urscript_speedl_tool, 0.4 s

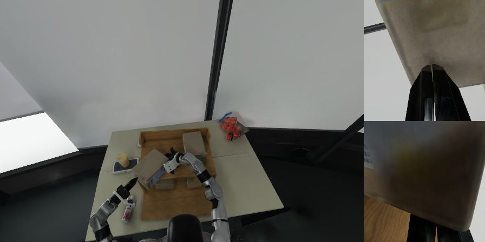R -105 770 473, -76 49 43, -38 -87 32, 0. L -244 766 330, 60 3 80, -20 97 11, 0. Camera 1043, -1 71 70, 100 1 0

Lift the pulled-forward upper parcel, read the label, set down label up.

speedl(in_tool([0.053, 0.010, 0.014, -0.04, 0.14, -0.09]), a=5) # right
rq_move(255) # right
speedl(in_tool([0.008, -0.002, 0.006, 0.12, -0.01, 0.18]), a=5) # left
rq_move(255) # left
